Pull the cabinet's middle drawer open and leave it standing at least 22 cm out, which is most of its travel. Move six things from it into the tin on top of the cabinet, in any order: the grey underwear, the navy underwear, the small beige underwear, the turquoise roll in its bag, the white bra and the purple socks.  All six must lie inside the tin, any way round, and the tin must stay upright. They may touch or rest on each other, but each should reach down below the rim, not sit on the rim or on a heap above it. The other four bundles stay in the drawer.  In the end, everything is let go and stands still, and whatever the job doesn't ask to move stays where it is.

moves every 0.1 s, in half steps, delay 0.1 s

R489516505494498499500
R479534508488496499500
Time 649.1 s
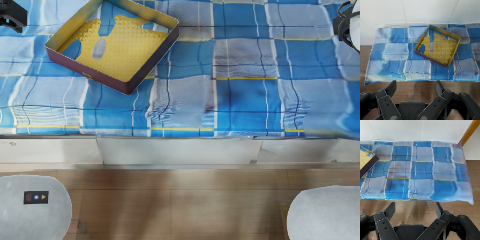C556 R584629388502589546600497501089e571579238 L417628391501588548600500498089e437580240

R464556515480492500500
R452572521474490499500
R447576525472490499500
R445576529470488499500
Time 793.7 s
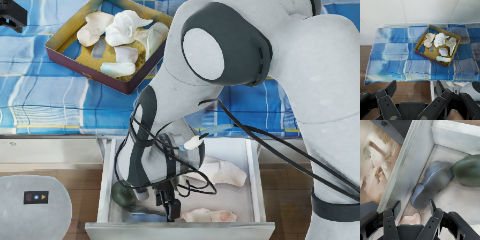C556 R491763353499594466458531585069e524593354 L417628391501588548600500498089e437580240

R501556514
R501546512
R499536510
R498528516504498498500
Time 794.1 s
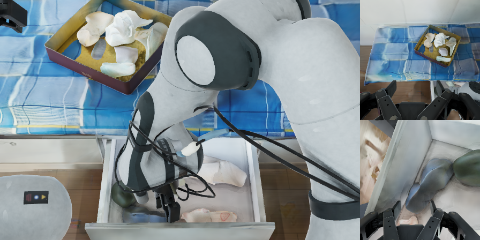C556 R491767354499594466459531586069e523597356 L417628391501588548600500498089e437580240

R500500500500500500500
hold
hold
hold
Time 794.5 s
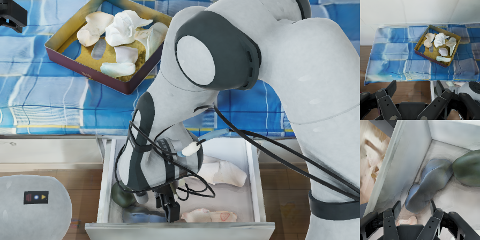C556 R491767354499594466459531586069e523597356 L417628391501588548600500498089e437580240

R500500502
R499498506496500500500
R499500508
R499502510
R499508508
R497514506
R498518502
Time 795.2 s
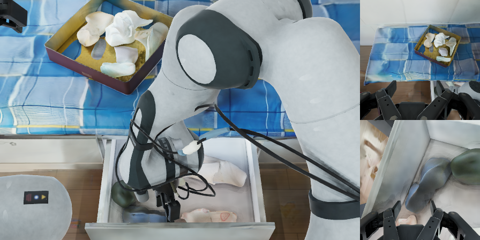C556 R491767355499594466460531586069e523597356 L417628391501588548600500498089e437580240

R498522502
R498522502
R498520502
R497516508498498500500
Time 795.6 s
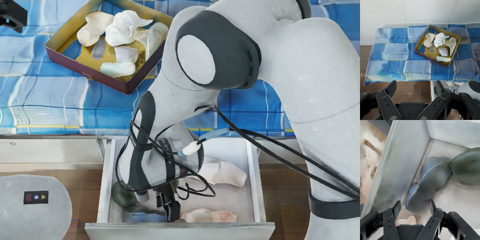C556 R491767355499594466460531586069e523597356 L417628391501588548600500498089e437580240

R499514514502496500500
R499510526508496501500
R500508536514494499500
R503506547520492500500
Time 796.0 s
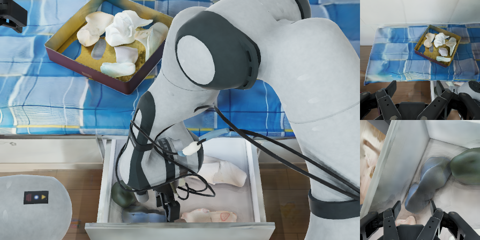C556 R491768356499594467460530587069e523598356 L417628391501588548600500498089e437580240

R507504551524492498500
R509500551528490499500
R511496549528490497500
R511494547528490497500
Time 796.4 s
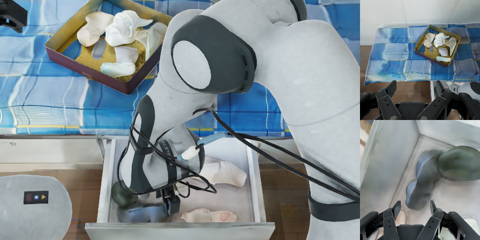C556 R491768364498598479457518588069e521598354 L417628391501588548600500498089e437580240

R512490545526492497500
R512490539524492496500
R511488535520494496500
R510490525514496497500
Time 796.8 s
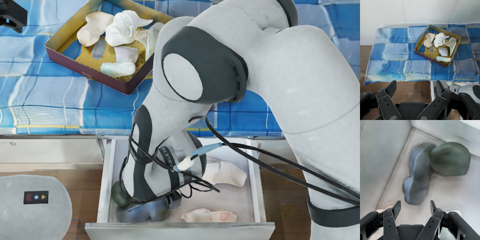C556 R491768369499599489454509589069e518598352 L417628391501588548600500498089e437580240

R508492519508496497500
R502492502506500497508
R495492489504504496508
R495494489504504496507
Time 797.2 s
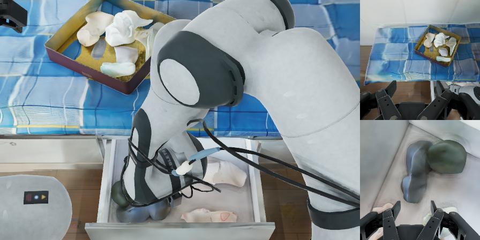C556 R491768370499600493454506589074e517598350 L417628391501588548600500498089e437580240

R494494483504504496506
R496494483504504496506
R495494485504506496506
R497494490502504498500
